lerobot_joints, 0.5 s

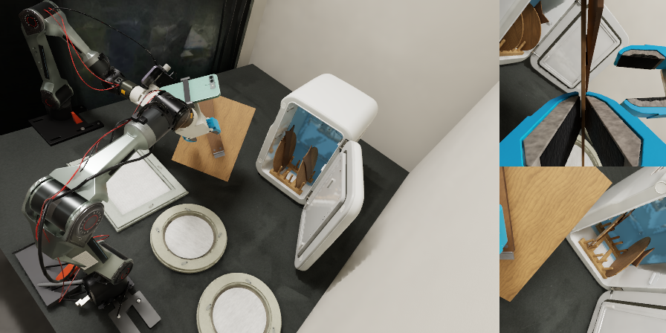R joints 15 71 -73 12 48 82, 333 -121 277, 59 39 -70, 80 -29 52, 59. L joints 32 83 -37 26 -44 72, 324 -33 232, 54 -84 -1, -59 -39 71, 3. Camera -44 -707 863, 52 50 -69, 83 -50 27
{"right_j1.pos": 15.5, "right_j2.pos": 71.3, "right_j3.pos": -73.0, "right_j4.pos": 12.0, "right_j5.pos": 47.8, "right_j6.pos": 82.3, "right_grip.pos": 38, "left_j1.pos": 31.8, "left_j2.pos": 82.8, "left_j3.pos": -37.4, "left_j4.pos": 26.3, "left_j5.pos": -43.5, "left_j6.pos": 72.0, "left_grip.pos": 2}

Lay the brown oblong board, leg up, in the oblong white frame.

{"right_j1.pos": 12.6, "right_j2.pos": 75.6, "right_j3.pos": -70.8, "right_j4.pos": 16.9, "right_j5.pos": 41.4, "right_j6.pos": 76.1, "right_grip.pos": 38, "left_j1.pos": 31.8, "left_j2.pos": 82.8, "left_j3.pos": -37.4, "left_j4.pos": 26.3, "left_j5.pos": -43.5, "left_j6.pos": 72.0, "left_grip.pos": 0}
